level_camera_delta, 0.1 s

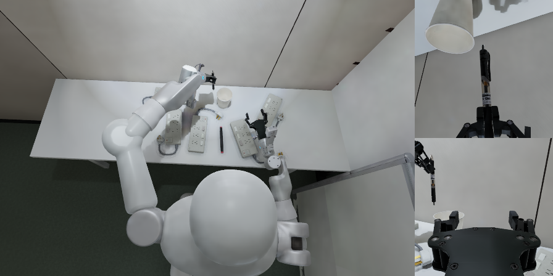R 254 962 485, -26 -9 96, 96 -6 26, 71. L 37 890 647, 40 73 55, -86 10 50, 10. Camera 1132, 2 94 35, 100 -2 0

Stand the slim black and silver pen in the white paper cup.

L520497498500502499490
